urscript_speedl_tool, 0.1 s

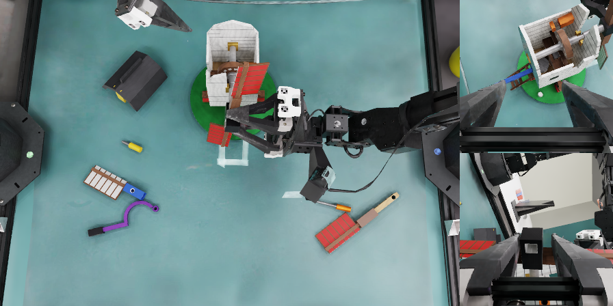R -6 611 185, -100 -7 5, 8 -97 22, 32. L -68 562 353, 66 71 -25, -36 1 -93, 61. Camera 786, -2 98 22, 100 2 0

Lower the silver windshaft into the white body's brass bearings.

speedl(in_tool([0.004, -0.007, 0.000, 0.00, 0.00, 0.00]), a=5) # right
rq_move(130) # right
speedl(in_tool([0.000, 0.000, 0.000, 0.00, 0.00, 0.00]), a=5) # left
rq_move(23) # left
